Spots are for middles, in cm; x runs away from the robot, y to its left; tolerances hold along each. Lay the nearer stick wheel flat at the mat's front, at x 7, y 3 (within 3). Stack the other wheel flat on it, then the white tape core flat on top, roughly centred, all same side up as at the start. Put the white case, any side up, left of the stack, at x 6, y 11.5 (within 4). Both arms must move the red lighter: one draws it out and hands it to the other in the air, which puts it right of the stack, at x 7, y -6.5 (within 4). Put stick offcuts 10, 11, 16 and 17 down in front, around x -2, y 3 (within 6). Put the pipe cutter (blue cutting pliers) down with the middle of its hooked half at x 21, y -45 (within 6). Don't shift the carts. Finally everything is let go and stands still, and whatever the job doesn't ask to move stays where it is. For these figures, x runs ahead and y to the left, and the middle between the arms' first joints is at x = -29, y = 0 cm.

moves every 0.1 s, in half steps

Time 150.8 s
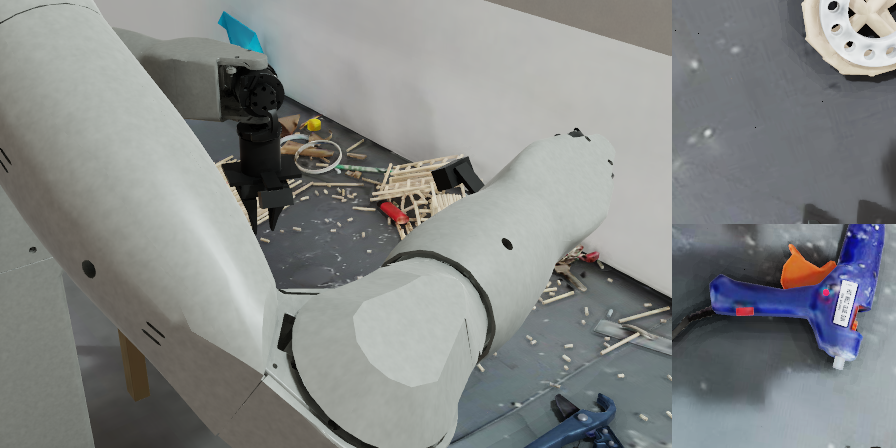C530 R535643460460582541571499570046e498593347 L475662524500600500404499471024e376610567

L520494550500504500500e511470527
L523494560500506500500
L529494571502506500500
L521496552
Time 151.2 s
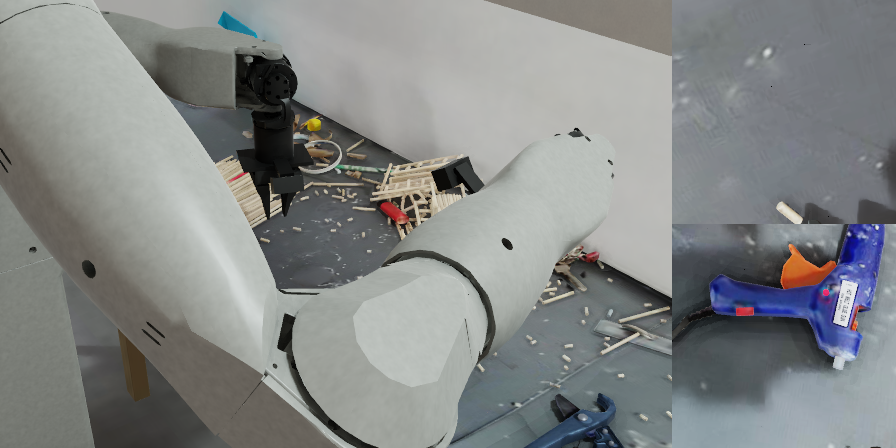C530 R535643460460582541571499570046e498593347 L478662535499600500403499474024e377606571

L520494550
L521498552498504500500e511470525
L522496552498506498500e513466527
L524490564
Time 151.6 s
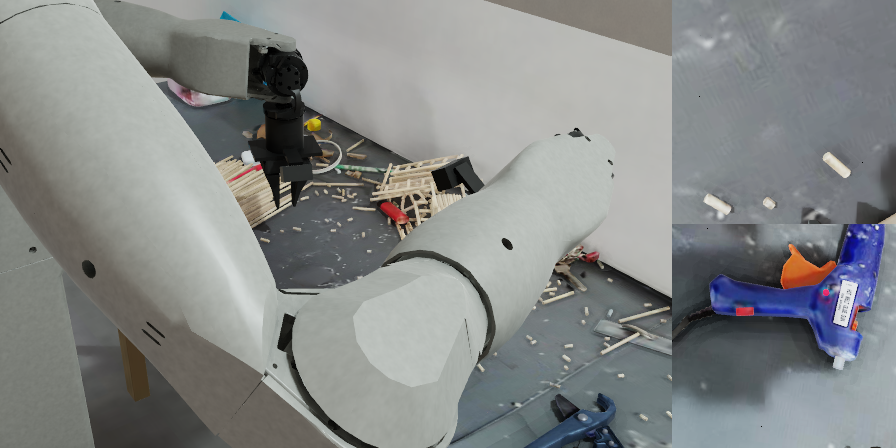C530 R535643460460582541571499570046e498593347 L482662544499600499403499477024e379602574

L517490536
L510502519
L510506517500504500500e509484511
L508508517e512482513
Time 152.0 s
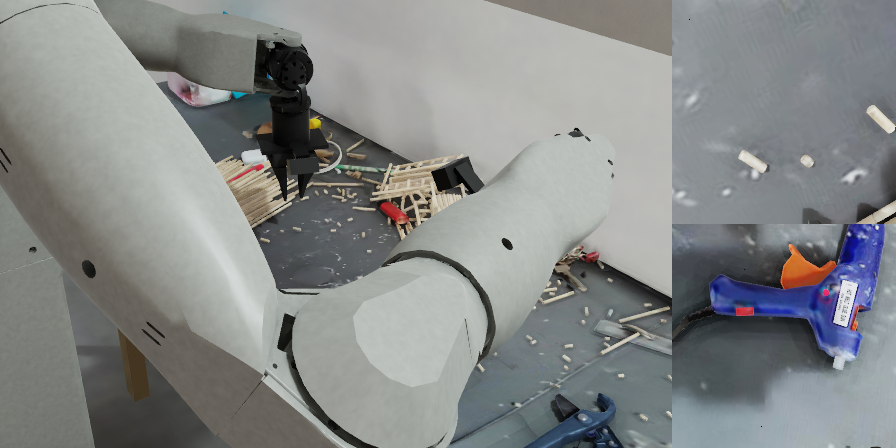C530 R535643460460582541571499570046e498593347 L484663549500600500403500477024e379600576

L511502521
L513496523
L510498517
L508502513
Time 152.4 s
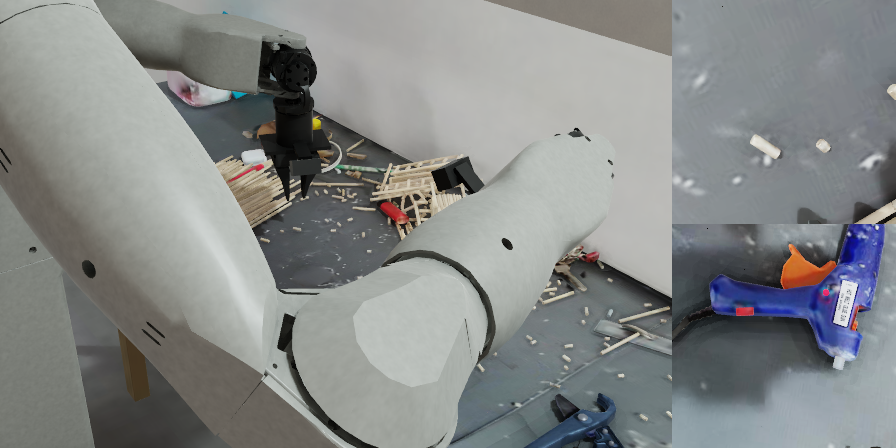C530 R535643460460582541571499570046e498593347 L485665552499600500402499478024e380599577

L507502511
L507500509e509486509
L506496503e507486509
L507490505
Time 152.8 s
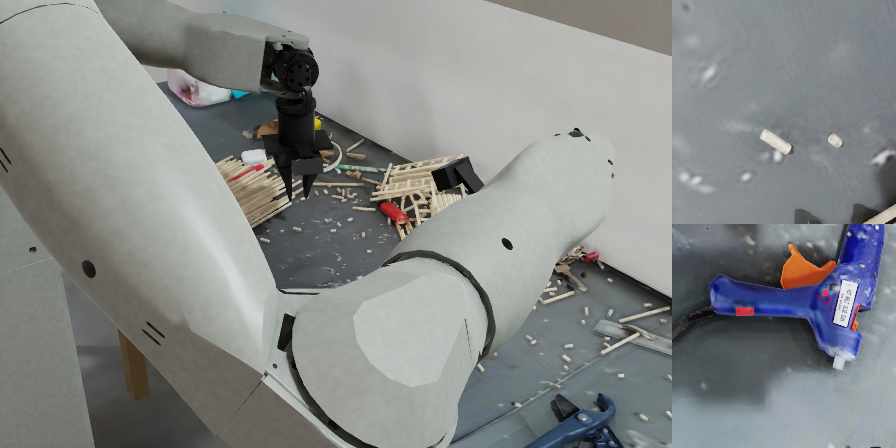C530 R535643460460582541571499570046e498593347 L486665553499600500402499478024e381597578

L504494501
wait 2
L500500500500498500500
L500500500498494500500
L500502498496484499500
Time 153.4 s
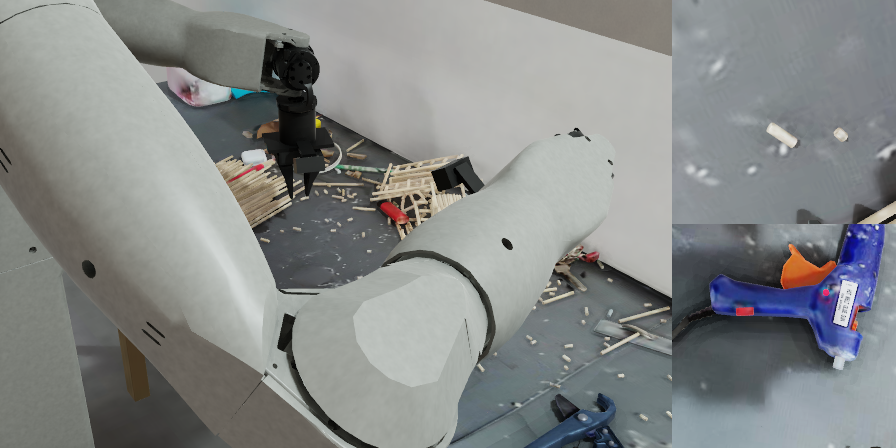C530 R535643460460582541571499570046e498593347 L486664554500600500403500475024e381597578

L498502500496476497500
L494510497496470497500
L487514496494464497500
L489512495494462497500
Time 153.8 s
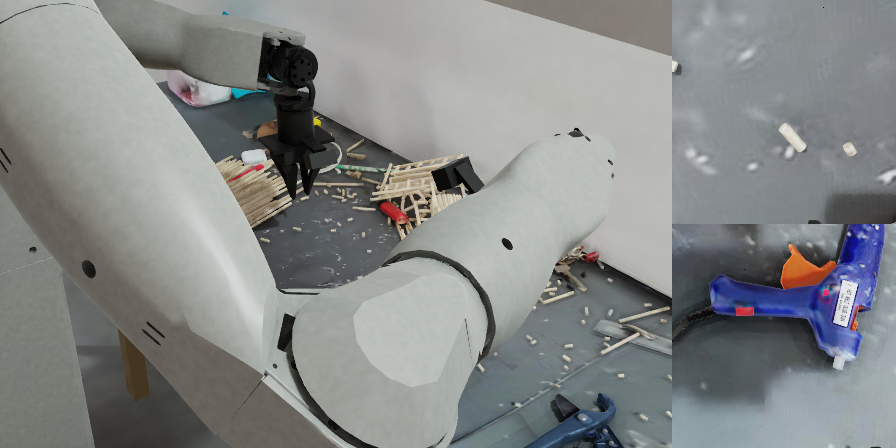C530 R535643460460582541571499570046e498593347 L486665555503600497410502456024e379599576

L490512497494462497500
L491510495494464497500
L489510493494464497500
L489510491493464495500
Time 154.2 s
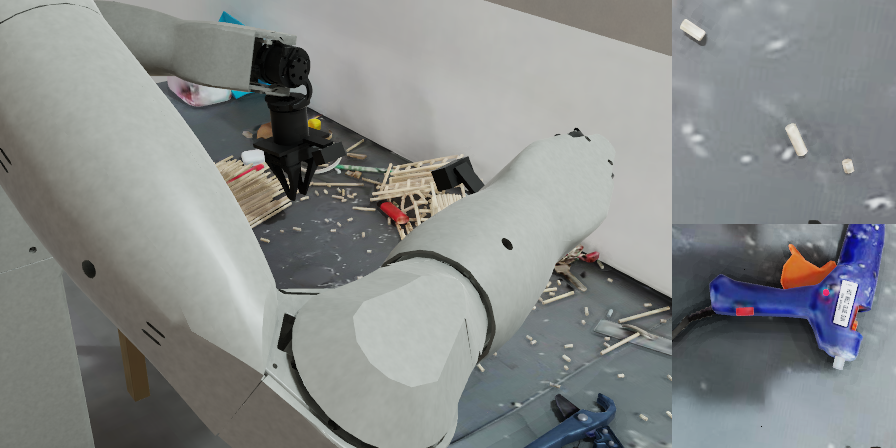C530 R535643460460582541571499570046e498593347 L485666556508600495428503431024e374604572

L489512491491464495500e468598405
L489514489492464497500e475640346
L490520481490456497500e487662296
L485526474486452498500e496662273
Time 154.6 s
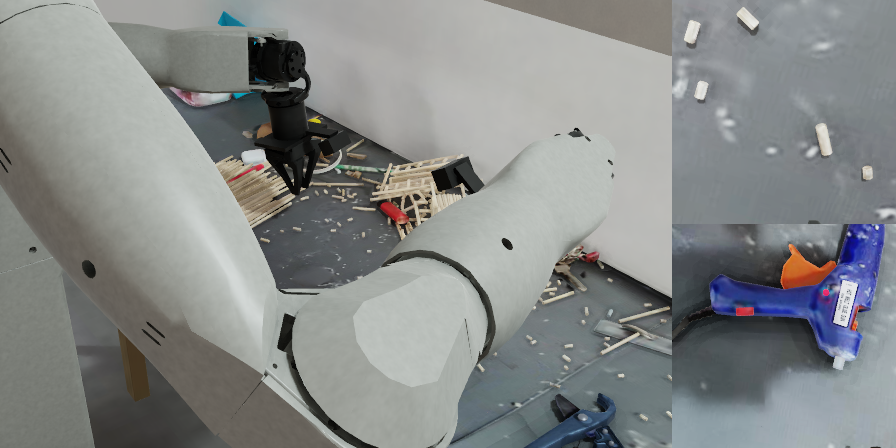C530 R535643460460582541571499570046e498593347 L487665558513599496439505421024e372615561

L475532477486446498500e502652258
L472540483486452500500e504624284
L468548486488462501500e504596316
L470550484488472503500e504572350
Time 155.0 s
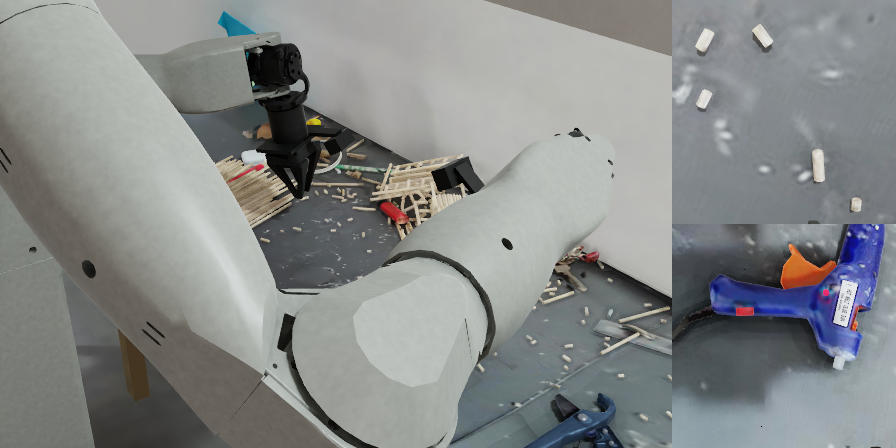C530 R535643460460582541571499570046e498593347 L487666557516599495451504413024e373628543

L475548481490480503500e506550384
L487542477492490503500e508532418
L499530476
L502514486
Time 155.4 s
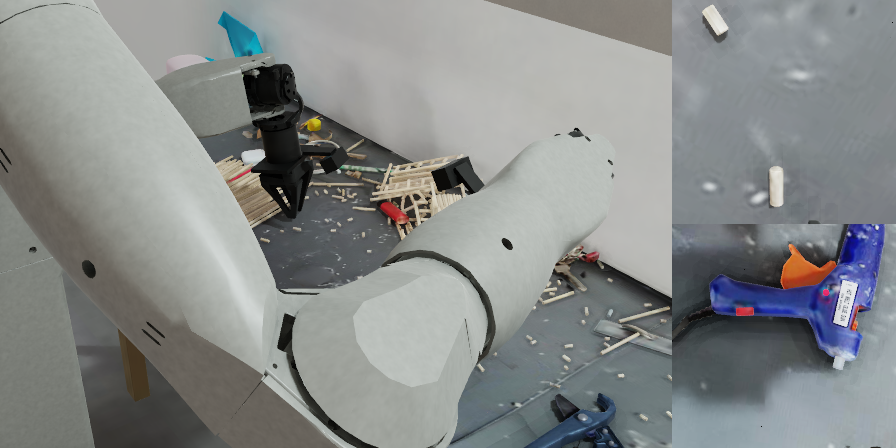C530 R535643460460582541571499570046e498593347 L484673554515599493458500409024e374635526

L504502498
Le506506483
Le504504485
L503498496
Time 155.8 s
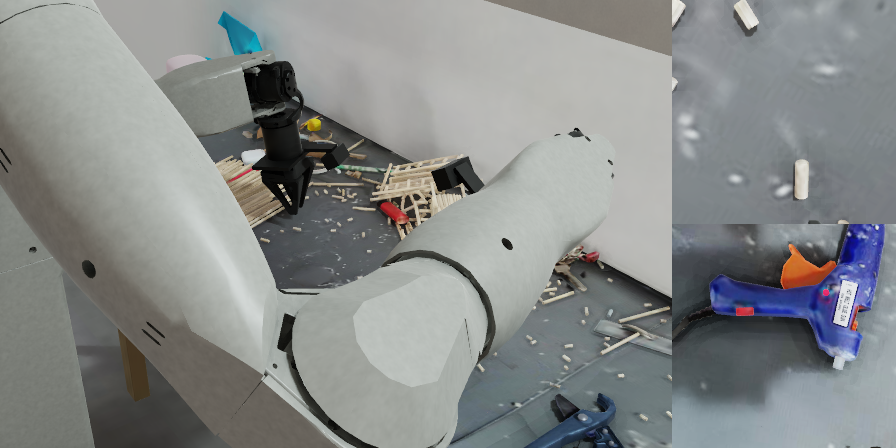C530 R535643460460582541571499570046e498593347 L485673556516599494458501409024e375636525

L501500492
hold
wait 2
L498504498
L497508494
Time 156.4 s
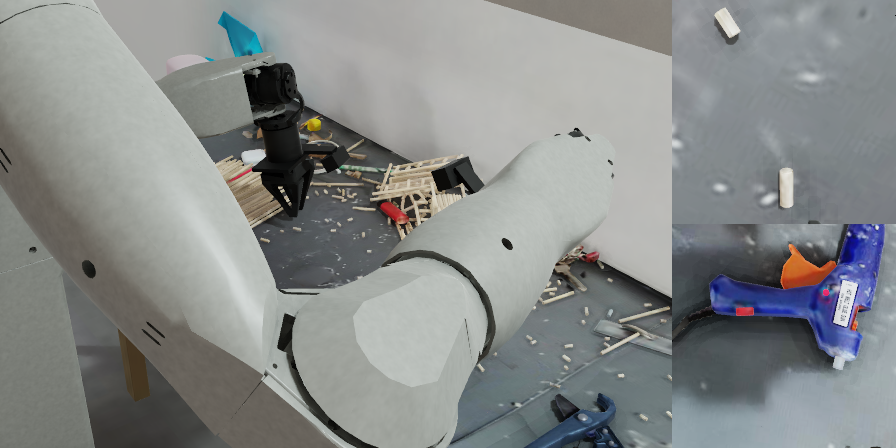C530 R535643460460582541571499570046e498593347 L485673555515599493458500409024e375636525

L497514490
L498520486e507512455
L501524490e513514446
L506528485
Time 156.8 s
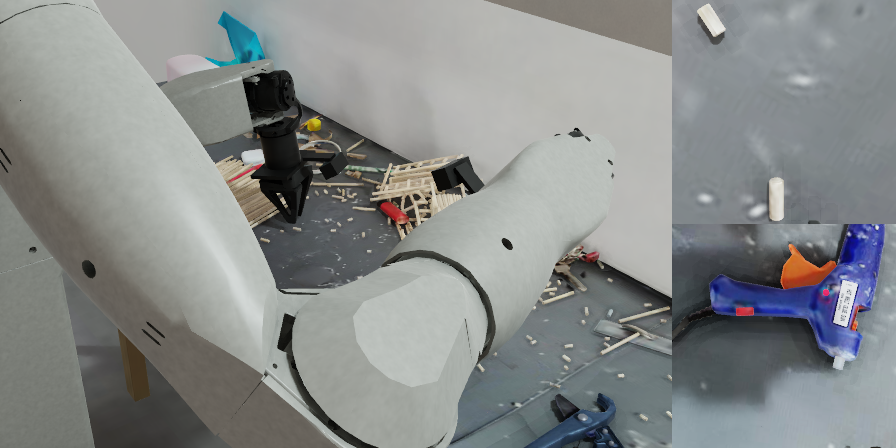C530 R535643460460582541571499570046e498593347 L484676554516599494458501409024e376637519

L507528489
L504522498
L502512500500500500476e511504474
L502504500500500500476e509504477
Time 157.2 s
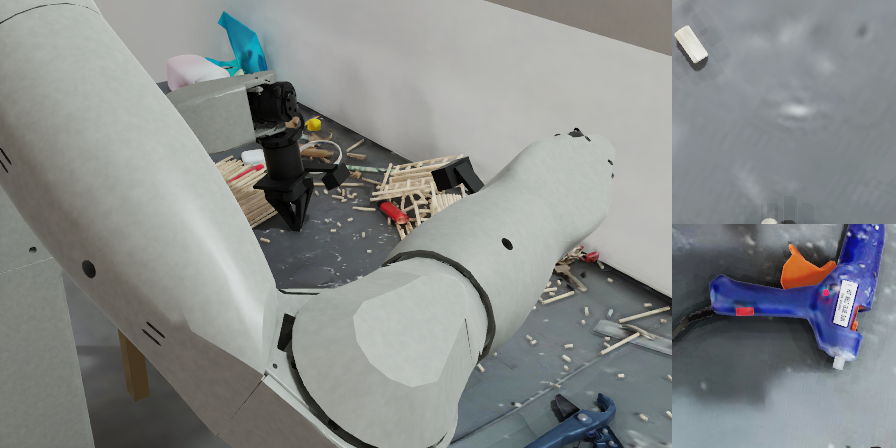C530 R535643460460582541571499570046e498593347 L485680553516599494458501409007e377638515

L503504492498500498491
L501502494
hold
hold
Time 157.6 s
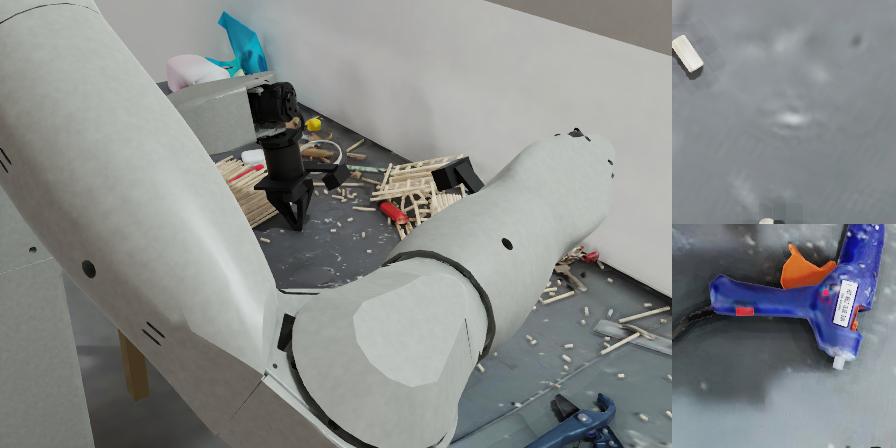C530 R535643460460582541571499570046e498593347 L485680553516598493458500409004e378638513

L498492500
L498484500
L498464500
L500446504e510500499
L503460506e511500495
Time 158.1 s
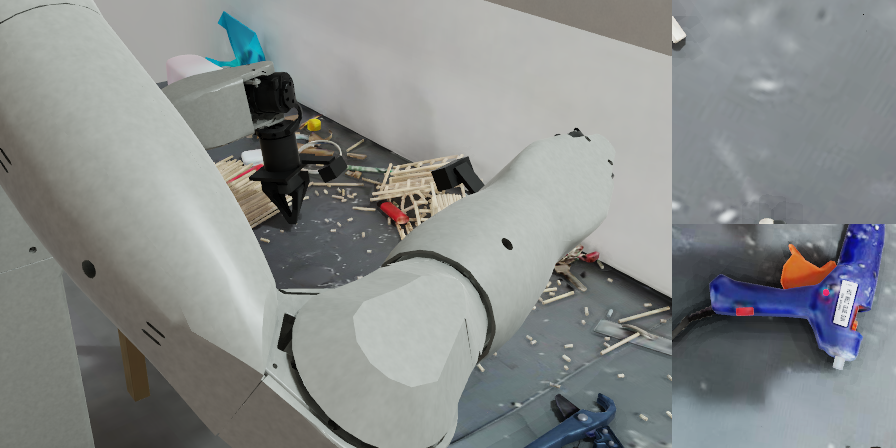C530 R535643460460582541571499570046e498593347 L483675552514599492458499409004e378638514

L508482501
L506494499
L504496501
L504496500
L504498500
L504498501
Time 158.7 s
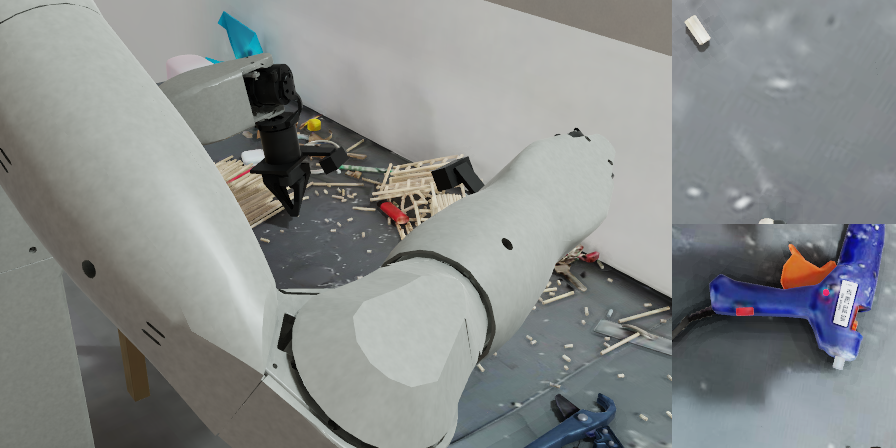C530 R535643460460582541571499570046e498593347 L484673552516598492458500409004e378638513

hold
hold
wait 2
L493494491500504500497
L486490482500508500497
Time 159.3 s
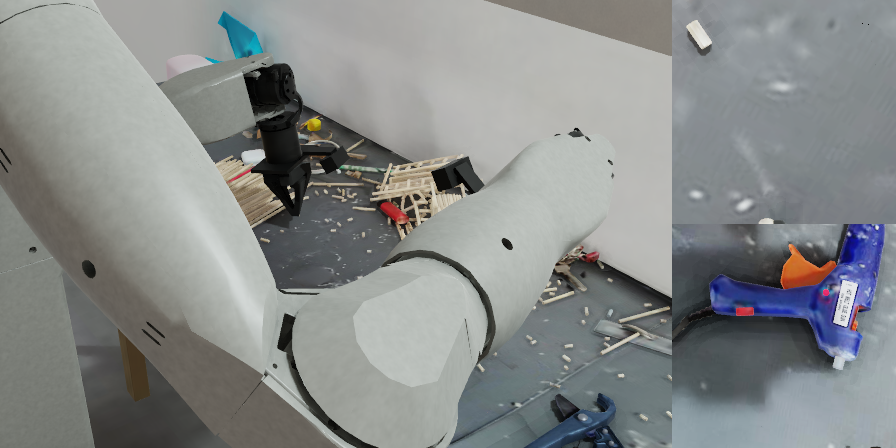C530 R535643460460582541571499570046e498593347 L485672552516598492457500410004e378639513

L471490463502512502497
L455490447500514502497e460508467
L458498457500510502497e467508462
L462502450498518500497
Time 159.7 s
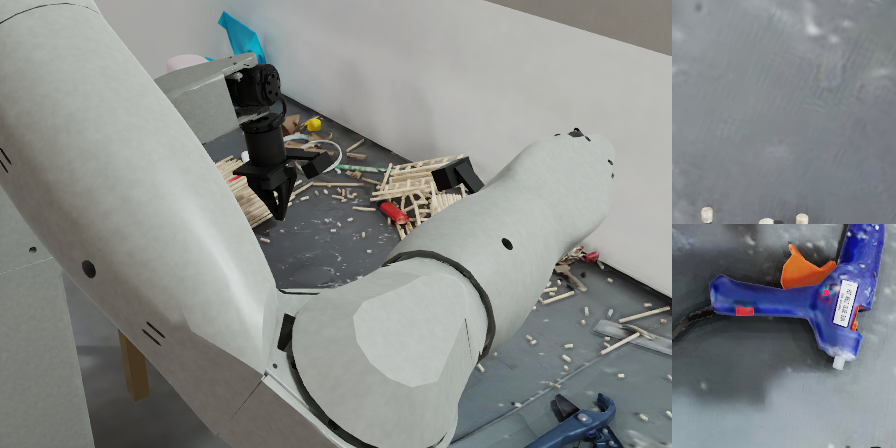C530 R535643460460582541571499570046e498593347 L478670543515598491448500415004e372640509

L459498443498532500497
L467496464500524500497
L463502464502520502497
L456504451502524502497
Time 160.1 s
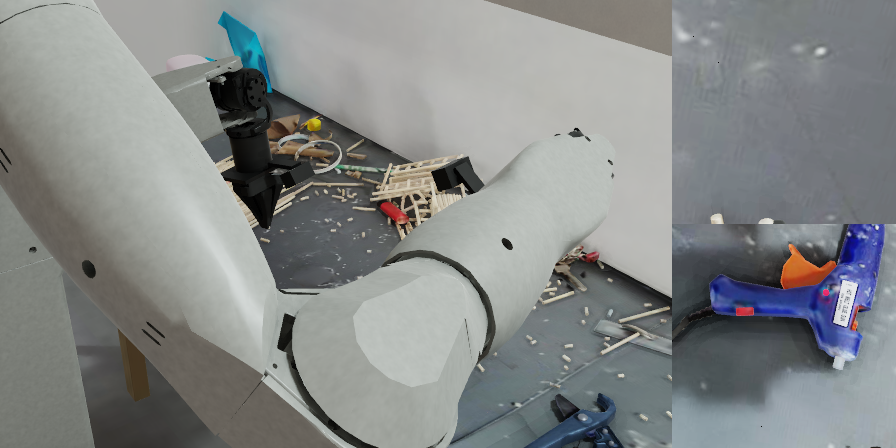C530 R535643460460582541571499570046e498593347 L473669535514598489434501425004e365640508

L453504447500526502497e439492528
L451504446498526502497e436488538
L448504456502526502497
L451500460504524500497
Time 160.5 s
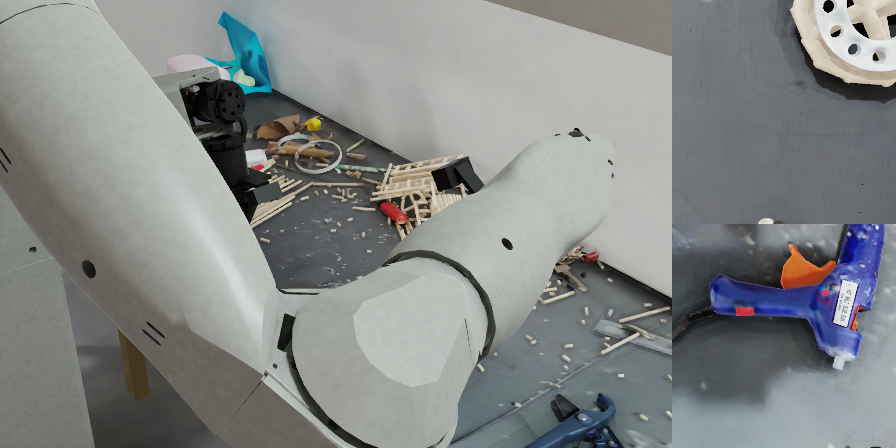C530 R535643460460582541571499570046e498593347 L465669524511598485422499437004e355638512

L449502446502526502497e441482542
L448506436500526502497e440476556
L445502448502528502497e445474559
L447502462504528501497
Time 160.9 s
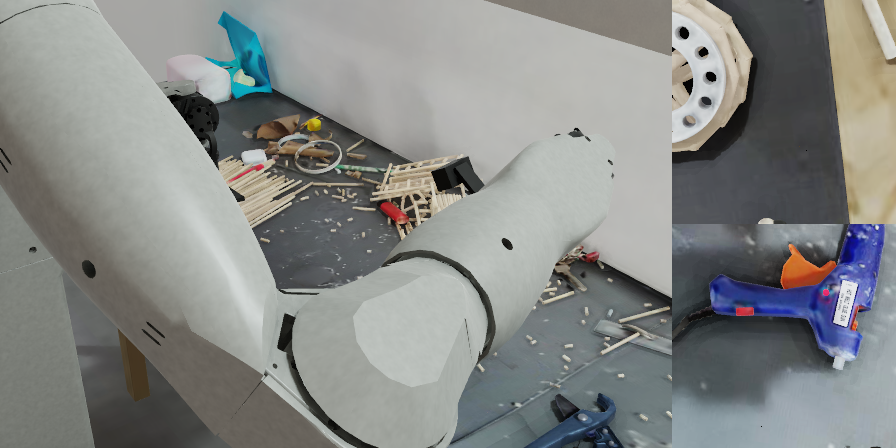C530 R535643460460582541571499570046e498593347 L454670510507598484410499456004e344635520

L452506456502532500497
L463508458500524500497e471478546
L465522460500514502497e473478546
L465536480504510501497
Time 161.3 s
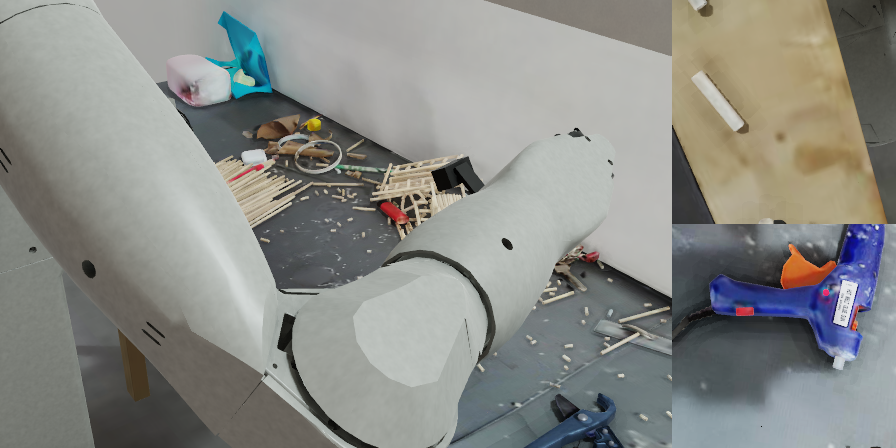C530 R535643460460582541571499570046e498593347 L447673500504598482404499470004e339631526

L484532498504504500497
L489528493e493490521
L493526495e499490528
L495522507
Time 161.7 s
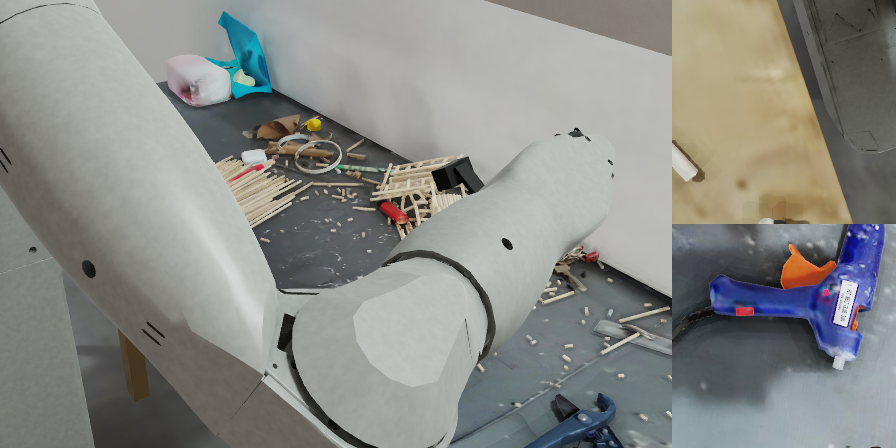C530 R535643460460582541571499570046e498593347 L445677496503598480404498473004e337630528

L504518518
L501518508
L498512502502500500514e500492518
L498504502502500500513e500492520
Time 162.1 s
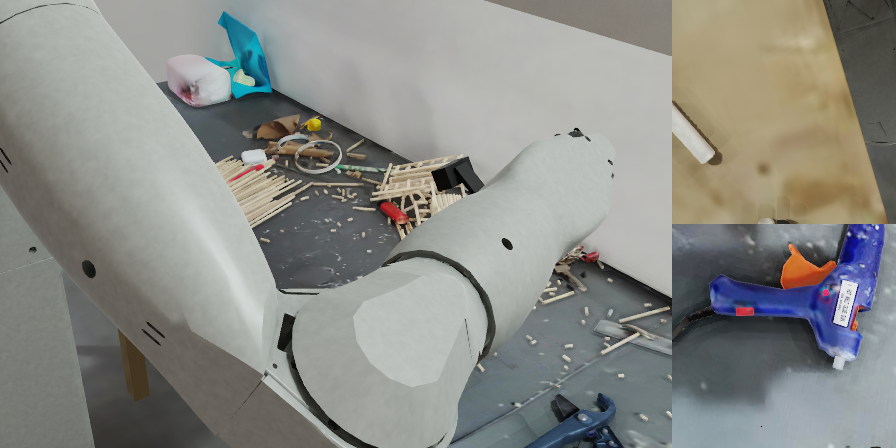C530 R535643460460582541571499570046e498593347 L445680499504598483404499472010e337629530

L501502506502500498510
L501502506
hold
hold
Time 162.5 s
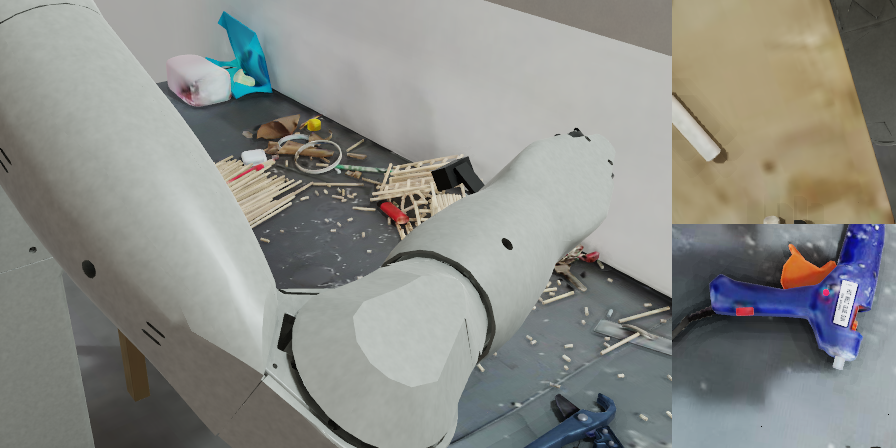C530 R535643460460582541571499570046e498593347 L446680500505598483404500472016e337629531

L498496500
L498492500
L498482500
L500474500e510488533
L500456502e514484547
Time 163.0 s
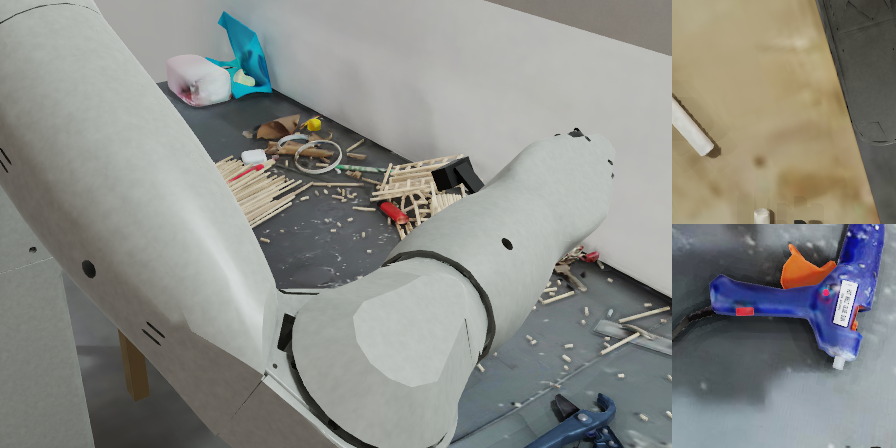C530 R535643460460582541571499570046e498593347 L445678499505598483404500471016e337628533

L503442512
L505458511
L505484505
hold
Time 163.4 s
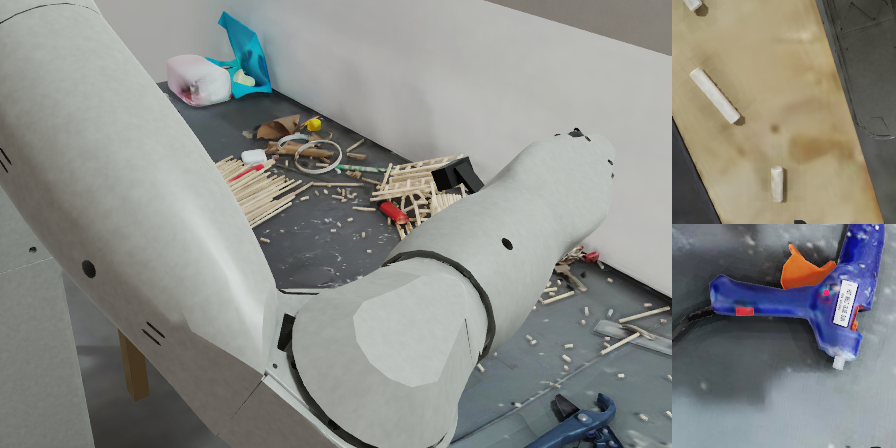C530 R535643460460582541571499570046e498593347 L446670499506598483404501473016e339626538

hold
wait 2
L503496508500498502509
L508492513500494502509
L520480534502488500505
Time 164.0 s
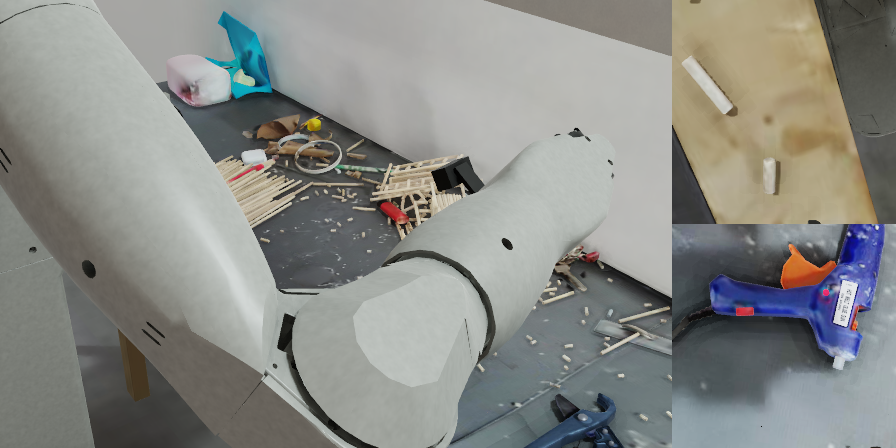C530 R535643460460582541571499570046e498593347 L446670501504598483405499470024e340626539

L530468551502482500500e523488536
L538464562502480498500e529486543
L539466570504478500500
L534472562504480500500
